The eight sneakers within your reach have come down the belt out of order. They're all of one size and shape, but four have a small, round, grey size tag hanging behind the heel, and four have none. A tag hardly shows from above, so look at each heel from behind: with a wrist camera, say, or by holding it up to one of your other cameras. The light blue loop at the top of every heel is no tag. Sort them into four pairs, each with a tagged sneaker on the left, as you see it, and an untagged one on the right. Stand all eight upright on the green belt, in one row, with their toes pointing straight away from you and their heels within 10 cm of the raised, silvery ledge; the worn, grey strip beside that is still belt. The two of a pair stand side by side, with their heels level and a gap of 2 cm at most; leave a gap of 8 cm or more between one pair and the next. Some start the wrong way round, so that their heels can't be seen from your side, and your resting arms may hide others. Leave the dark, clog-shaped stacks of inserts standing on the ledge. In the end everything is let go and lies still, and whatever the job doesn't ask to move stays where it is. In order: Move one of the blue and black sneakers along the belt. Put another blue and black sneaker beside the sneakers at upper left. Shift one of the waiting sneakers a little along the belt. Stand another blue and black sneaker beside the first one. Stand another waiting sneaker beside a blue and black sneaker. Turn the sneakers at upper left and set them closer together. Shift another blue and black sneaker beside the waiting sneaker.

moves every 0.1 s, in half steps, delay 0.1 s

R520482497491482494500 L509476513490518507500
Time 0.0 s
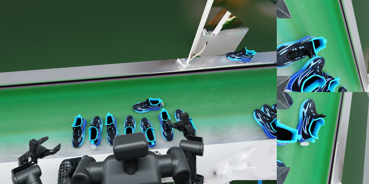C560 R562795372470555578593501536108e571785249 L351800329535559572590500456108e388760222

R542464497482462489500 L517454527482536513500
R570446504481456481500 L517434537480546520500
R574446503482454479500 L518436534478546521500
R574446503483452477500 L517436537480546524500
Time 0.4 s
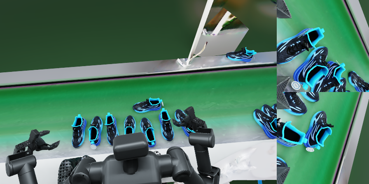C560 R569789370454567559580501560108e593775259 L355791334546571554576501434108e376751230

R572450500484452475500 L517436537483548527500
R570454498486454473500 L518434539486548528500
R568454498487454472500 L518434539488548528500
R568454498489452471500 L517436537491548529500
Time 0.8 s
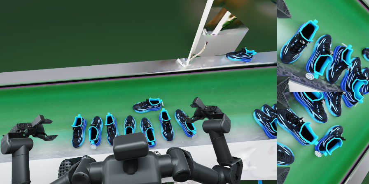C560 R581778369450580533552497585108e613753268 L359778342545585528548503412108e364737245

R567454500492452471500 L517436537492548530500
R567454500494454472500e526412536 L516436538497546530500
R566454499497454472500e519418533 L516438538500544527500
R562456497500454473500 L508464521502524516500
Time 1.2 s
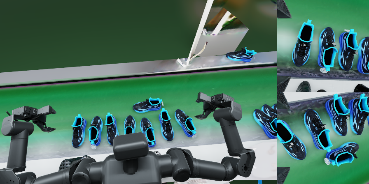C560 R594769369459590512517494598108e620735276 L363765349532594510514505401108e359725259

R559458499501456474500 L501488509501506504500
R536474501502476486500
R511492502500496497500
hold
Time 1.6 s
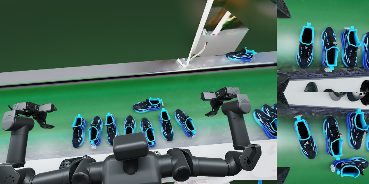C560 R603762369470595505493493599108e621726281 L364762351529595508507506400108e359722263

hold
hold
R472530506499522498500 L534526510498476501500
R445560513498546497500 L570552521498454504500
R421586511495558494500 L601572523496444505500
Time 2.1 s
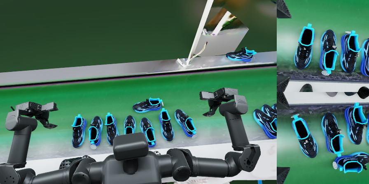C560 R600766370471595509506493600108e621727281 L368765353527596512520506402108e359723262

R411598510492566493500 L607574524495442504500
R440564502494538495500 L573554511495462504500
R437568502494542495500 L574558510494458505500
R422584515495562496500 L595572525494440502500
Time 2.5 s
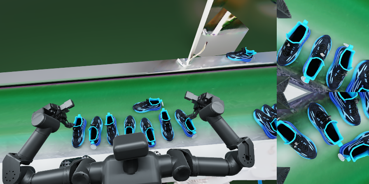C560 R586781373477596516543495590108e620725284 L385778358520596518554505416108e359720267

R411598510490570493496e465376625 L611582523491432504500
R409612514487588489500e445382645 L622596525489418505500e536450652
R394630508483602490495e431404657 L648612523484404505500e548466661
R410612499482594489500e435428639 L628592508482416506500e543476637
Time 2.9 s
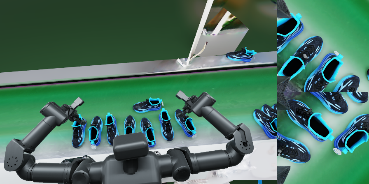C560 R574792378479595521564497577105e618714295 L398788364518595525574504432108e360713280

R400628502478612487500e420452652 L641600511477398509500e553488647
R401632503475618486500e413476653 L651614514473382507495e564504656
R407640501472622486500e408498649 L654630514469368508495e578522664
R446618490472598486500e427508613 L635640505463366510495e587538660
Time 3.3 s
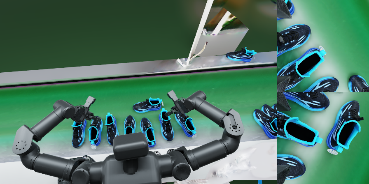C560 R557804382483595525587503550103e611707310 L420798372516594531591498458107e365711295

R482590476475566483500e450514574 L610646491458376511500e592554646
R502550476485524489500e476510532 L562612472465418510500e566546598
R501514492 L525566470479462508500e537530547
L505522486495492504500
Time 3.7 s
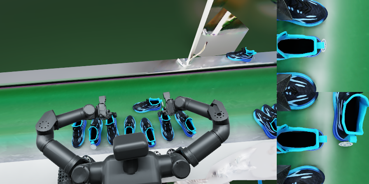C560 R553817380497598517599500517103e603708322 L437816373499598519599498516103e376716315

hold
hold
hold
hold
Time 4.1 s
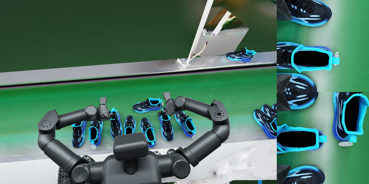C560 R553817380497598517599500517103e603708322 L438817372497598518598499518103e378718316

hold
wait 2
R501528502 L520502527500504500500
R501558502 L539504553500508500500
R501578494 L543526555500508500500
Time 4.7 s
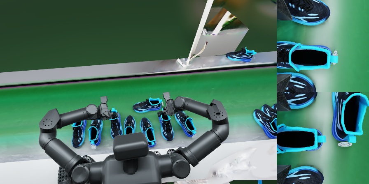C560 R553820381497598518599500517103e602709323 L440818375497598518599500516103e380718319

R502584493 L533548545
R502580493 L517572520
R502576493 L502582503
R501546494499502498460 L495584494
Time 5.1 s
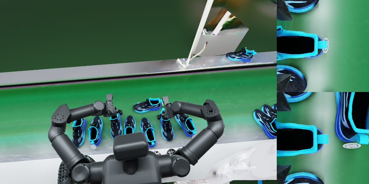C560 R553836381497598518599500517103e599715328 L446828383498598519599499513103e389722327

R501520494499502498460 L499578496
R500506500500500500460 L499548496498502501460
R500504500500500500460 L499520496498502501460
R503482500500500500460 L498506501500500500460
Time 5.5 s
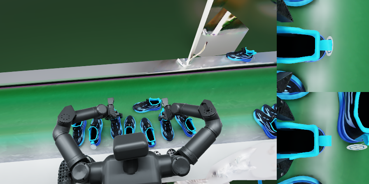C560 R552840380497598517599500517072e598717329 L445840382498598518599500513088e392728328

R503462500500500500460 L500506500499500498460
R502470503501502502460 L502486499499500498460
R498486507 L502464499500500500460
R498494504 L500470500500500500460
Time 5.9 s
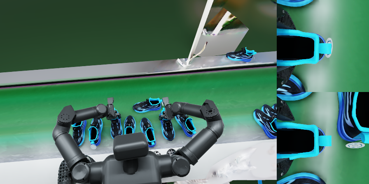C560 R553836380497599517599500517072e599715328 L445839382498599517599500513071e392728328

R495496504 L503482508
R498496504 L502494503
R498496504 L502496503
R497496502 L502496503
R497496502 L502496503
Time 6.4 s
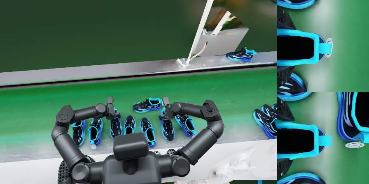C560 R553836380497598517599500516072e599715328 L445836382498599517599500513071e391726328

L502496503
L502498503
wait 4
R502456499 L500456500
R502410499500498500490 L497412500
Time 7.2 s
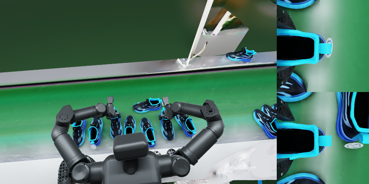C560 R553834379497599517599500516072e600714327 L445835382498599517599500513071e391725327

R503372508503492500490 L495374506503506500490
R506358508503488500490 L491362504503508500490
R524360505503470500490 L474362499504520499490
R540368503504452502490 L458368493504532499490
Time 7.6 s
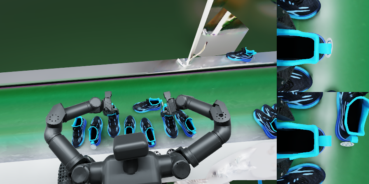C560 R555811378496599515597500525072e605706320 L444811381499599516600500507071e385714323

R552420504507440502490 L420420479502556499490
R544468503506456501490 L442470488502542499490
R554494485499444498490 L417496479500546503490
R569498482499420498490 L406498462500576500490
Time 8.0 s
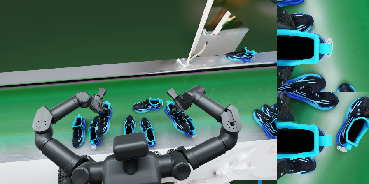C560 R564797378489598515582500558072e610704311 L432798377505598517596499473071e378708315

R591496478499400498490e556558400 L373496462501582502490
R593492479502398499490e556580387 L378496455500590500490
R589494462496402495490e550588389 L403496462498566501490e453500423
R604494449496386491490e543610382 L373492449496584505490e442496386
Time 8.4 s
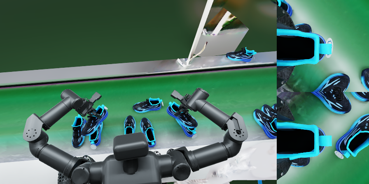C560 R572797380481597514557499582072e615710302 L417798373514598515577499436071e371710305

R598500438492402486490e531596400 L402490458496566505490e454496407
R624510422489390478490e521592410 L396490449496576505490e454510393
R602516433489420481490e512568439 L413496445495568506490e463518406
R605516448493418483490e504542468 L399500440495578506490e465534397
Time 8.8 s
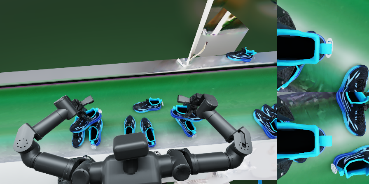C560 R583796375479598504508498600072e620720290 L402797370517598511550501413071e364710292

R556508482498454497490 L425508448494556505490e479532427
R561500492502446499490 L422508461497550502490e485532442
R543500491499460498490 L445504476500542500490
R562502487498446497490 L429504477500542500490
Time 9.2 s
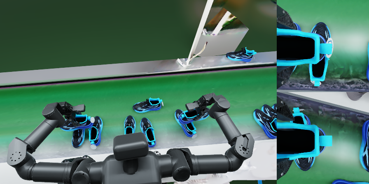C560 R596797370483598495468499595072e620723288 L387797361517598501509500400071e360716279

R542504489499458498490 L445504478499540498490
R556504489498454497490 L427504479500544500490
R542504487497460500490 L442504478498540501490
R559504489498454494490 L428506476500544503490
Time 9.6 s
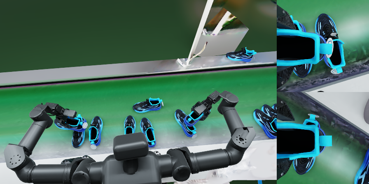C560 R604796369485598490438498579072e618716296 L375796357518598496476500403071e359717276

R545506487498458497490 L443504477500540500490
R565504480494444495490 L430506475498544501490
R547506486496460498490 L441506476498540501490
R558504485495446496490e447484581 L428506476500544503490
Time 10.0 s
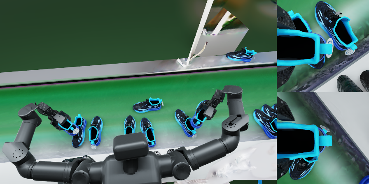C560 R614796367490599487416498554072e612710310 L362797353515598491446501416071e361716282

R541506488498458497490 L442504475498540501490
R563524481496436498490e461478548 L416504467497556502490
R583550479496416498490e484488519 L393502455501574509490
R570544481494428499490e491490509 L423506462494556499490e566446610
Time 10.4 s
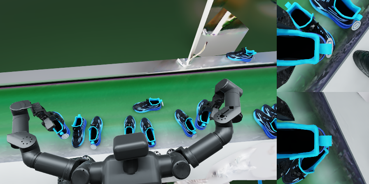C560 R620801365494599486406499533072e606708319 L349798350509599489422500437071e365714295

R565582487496430501490 L409528447489570495490e547452575
R557620490496432501490 L376550435486586498490e530468545
R537654483493448500490 L373588432486586498490e522502536
R515658469489476498490 L378622435486586498490e518534534
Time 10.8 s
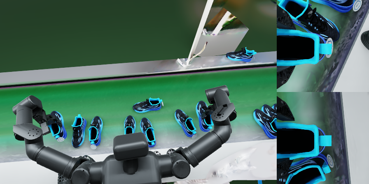C560 R629817366500599486400499499072e604711321 L341806348505599490411500455071e369712303

R510616480493494498490 L405652441484578495490e522568543
R508582484 L440674442480564493490e529604550
R506544491 L472654444481540494490e531604542
R505520494 L491604454487510499490
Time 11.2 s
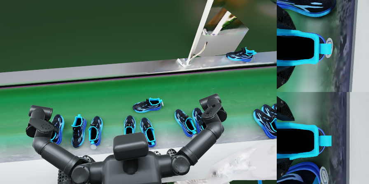C560 R631838363501598483400499492072e600723326 L328830344502599486401500489071e372721309

R504508499500500500514 L489540485
R503506500502500499513 L497518492
R503506500500498497511 L496506495498500501515
R500502497499500498505 L498504497498500501515
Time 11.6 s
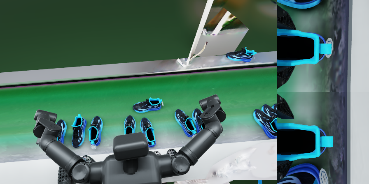C560 R631840363501599483400500492081e600725327 L327840340501599483400500491071e375730312

L499504496498500501513
R502502496 L498504494498500501506
R503502498 L498504494
R503502498 L500502493
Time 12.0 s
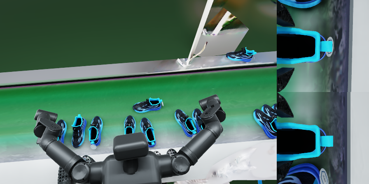C560 R631840363501599483400500492084e600725327 L327840341501599483400499491084e375731312

L499502496
hold
L498500497
hold
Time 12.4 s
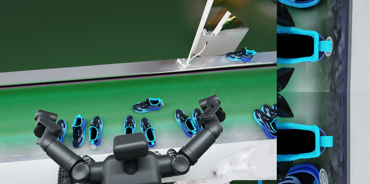C560 R631840363501598483400500493084e600724327 L327840340501598482400499491084e375730312

hold
R500468500 L500464500
R500436500 L500428500
R499400506 L500390507
R498378507 L505370506
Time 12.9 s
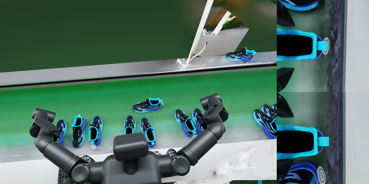C560 R631832361502598481400501492084e602719324 L327831339500598481400499491084e372723309

R458400513510488503500 L551398512506502498500
R417432516516476505500 L599436517508502497500
R381472513520468507505 L632472518508504497500
R367498515523464508505 L637490519509504499500
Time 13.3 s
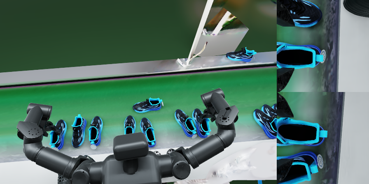C560 R622816362504599487402502481084e609709314 L339814339500598483400498491084e367709300

R384508508517468510505e517496465 L641498513508504497505e491486474
R406508507514474509500e509494481 L637500511505504496505e498482487
R454504501507488502500 L630500504503504500506
R482500499 L632504505504504499500
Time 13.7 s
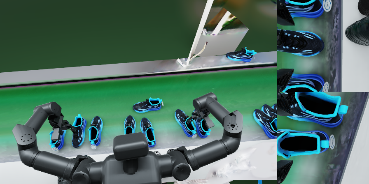C560 R602817364500600499407500462089e613708307 L368814342500599487400499493088e365706294

L635504505504504499500
L634504504503504500500
L636504503503504500500
L634506501504504499500
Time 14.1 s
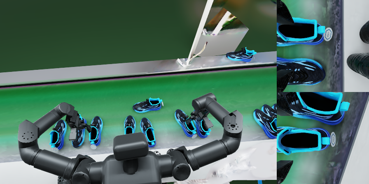C560 R600817364500600500408500462089e613708307 L396815344500600490400499494091e367704297

L637504501504506499505
L637504501503506500505
L637504501503506500506
L637504501504504499500e551508569
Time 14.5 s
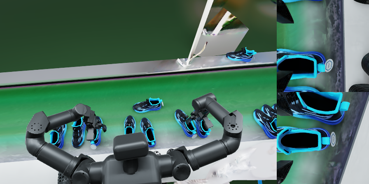C560 R600817364500600500407500462089e613708307 L423816345500600494400499496095e374702308

L637504501504504499500e559512571
L640506502504504499500
L640506502504506499500
L640504502504506499500
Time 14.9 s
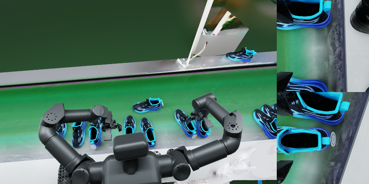C560 R600817364500600500407500462089e613708307 L451817347499600497400499497097e388703323

L628504503503504500505
L618504505502504499505
L567502503
L523500501
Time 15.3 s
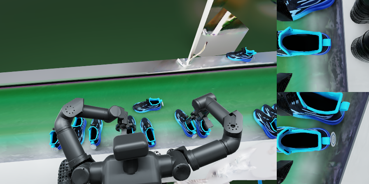C560 R600817364500600500407500462089e613708307 L475817347499600499400499500101e405706334

hold
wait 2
R500528500 L501526502
R500556500 L501556502
R503578490 L496576495
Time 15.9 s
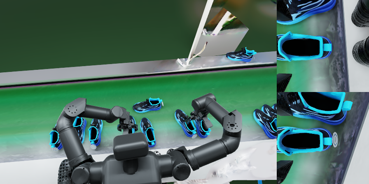C560 R600820365500600501408500462089e613709308 L477821348500600500400500500102e407708335

R505584489 L496582495
R503582488 L496580495
R503578488 L496574495e508562504
R503548488497498500460 L496544495500500500460e497546500
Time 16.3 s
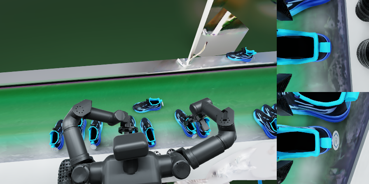C560 R600836365500600501407500462089e610712313 L477836348500600500400500501102e411717338

R502520489497498500460 L501518494500498500460
R500506497500500500460 L503504500500500500460
R502506499500500500460 L502504499500500500460
R502486499500500500460 L497484500500500500460
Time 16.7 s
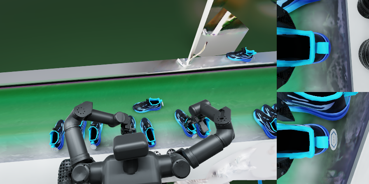C560 R600840364500600500408500462070e609714315 L477840347500600500400500500072e410722338

R502466499500500500460 L499464498500500500460e480490493
R501472502 L500470503500500500460e482494493
R499488508 L506486505
L501496502
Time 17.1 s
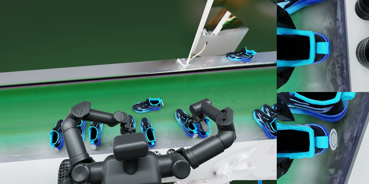C560 R601836364500600499408500462070e610712314 L476836347499600499400499500072e408721337

L501496502
L502496503
L502496503
L500498503
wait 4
R504498495500516500490 L471498501
R506498488500530500490 L442498502500496500490
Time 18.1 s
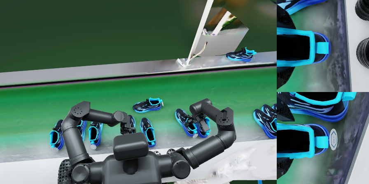C560 R601835363500600500407500464070e610713313 L476835347500600500400500500072e406720336

R514502485500542500490 L403500506501492502490
R515504484500548500490 L385500505500494500490
R515518489500530500490 L373502506498492501490
R506530495500512500490 L374502508498492501490
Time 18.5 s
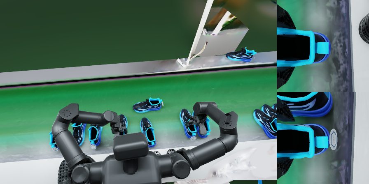C560 R603836361500600500400500491070e613715310 L456835348500600500400500497072e393717329

R500522497 L383502506498492501490
R501512494 L391504507501492502490
R502508499499500498515 L432518505501494502490
R502506499500500500515 L468530501
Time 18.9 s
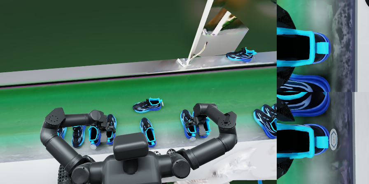C560 R603839360500600500400500494070e612716310 L435836350500600500400500492072e382714320

R502504499500500500513 L492524496
R502504496499500498506 L496516495
R502504496 L499508498500500500514
R502504496 L499506498500500500514
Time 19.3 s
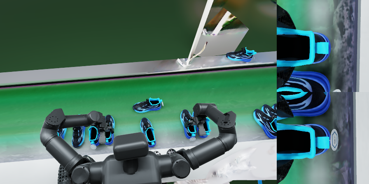C560 R603840361500600500400500494084e612716311 L432839350499600500400499492072e381716320

L499506498499498498512
L499506498497498500506
L496504495
L499504496
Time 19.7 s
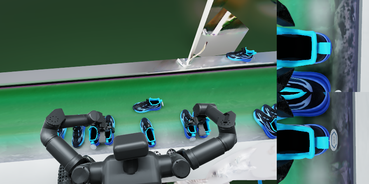C560 R603840360500600500400500494084e612716311 L432840350500600500400500491085e381716320

L499504496
L499502496
L499502496
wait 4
R500464500 L499462498
R500428500 L500424500
R493388510 L498384511504496499500
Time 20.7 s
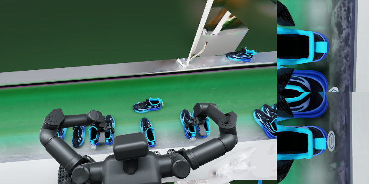C560 R604836359501600498400501494084e613715309 L432836349499600498400499491085e380714318

R489366515504502502500 L497364512504492499500
R452396550507526502500 L471400521502456499500
R417436576507546502500 L445444530500422497500
R406478578502556499505 L430482524498410497500
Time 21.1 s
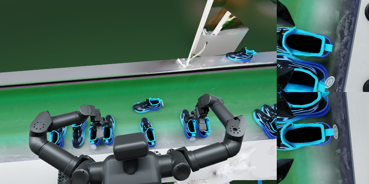C560 R596815365499600500400499507084e614711305 L428815351500600498405499468085e373706308

R403502574499560498505 L432496522498410497500
R396514568496558498507 L433504520496410495506
R393514571497558500505 L434504521496410495506
R390510573499558498505 L432504522499410496507
